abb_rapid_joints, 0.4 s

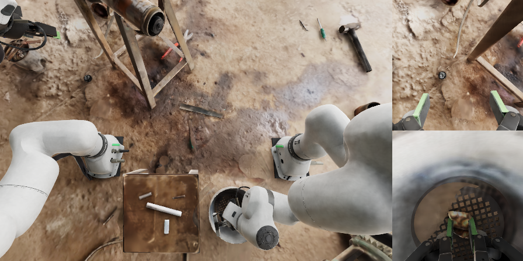R joints 122 12 7 -153 -35 170 61, -295 -159 19, -1 14 -99, 97 24 2, 27. L joints 4 -62 7 -160 2 126 11, 350 531 386, 46 0 -89, -2 -100 -1, 91. Camera -94 -1 917, 20 1 -98, 1 -100 -1
T_ROB_R: MoveAbsJ [122.4,12.3,6.9,-152.6,-34.7,169.8,60.7], vmax, fine, tool0;
T_ROB_R: g_MoveTo 26.9;
T_ROB_L: MoveAbsJ [4.2,-61.6,6.9,-159.5,2.5,125.8,11.4], vmax, fine, tool0;
T_ROB_L: g_MoveTo 90.7;

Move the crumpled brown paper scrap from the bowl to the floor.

T_ROB_R: MoveAbsJ [118.9,-2.6,15.6,-157.3,-13.6,160.9,44.5], vmax, fine, tool0;
T_ROB_R: g_MoveTo 0.4;
